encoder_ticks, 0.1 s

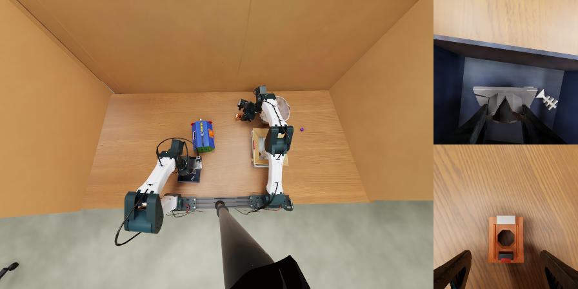R joints 3 147 131 -62 -28 -65, 536 -152 47, 17 47 -87, 94 -34 -1, 67. L joints -7 77 38 -50 18 81, 190 175 48, -1 -32 -95, -100 -4 2, 30. Camera 19 35 896, 35 -1 -94, -2 -100 0
2077,3726,3542,1338,1729,1306,67,1972,2923,2486,1482,2249,2975,30

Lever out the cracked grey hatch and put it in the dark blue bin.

2084,3739,3543,1352,1732,1313,68,1972,2923,2486,1482,2249,2975,48
